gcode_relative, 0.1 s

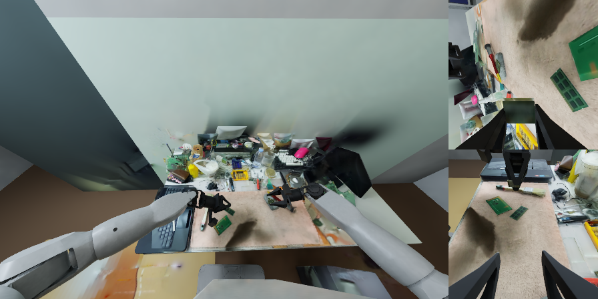R 426 -186 137, -3 91 -41, 100 4 2, 45. L 405 41 100, 2 -83 -56, -4 56 -83, 30. Base. Camera 157 59 801, 69 0 -72, 0 -100 0

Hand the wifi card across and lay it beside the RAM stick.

T1 G91 G1 X-0.1 Y-9.9 Z-2.2 A-1.7 B0.3 C-0.1 S46.4
T2 G91 G1 X2.0 Y5.0 Z-2.9 A3.8 B0.0 C0.0 S17.7
